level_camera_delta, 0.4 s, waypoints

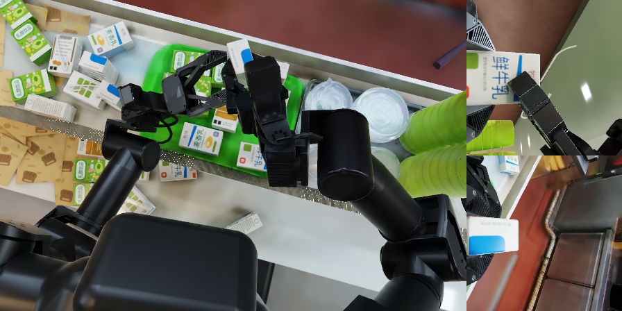R 19 711 267, -22 57 79, 96 0 27, 38. L 5 756 270, 86 -44 25, 28 0 -96, 61. Camera 1144, 0 99 13, 100 0 0

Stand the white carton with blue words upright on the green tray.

R500501499499500501489 L501500498500500501521
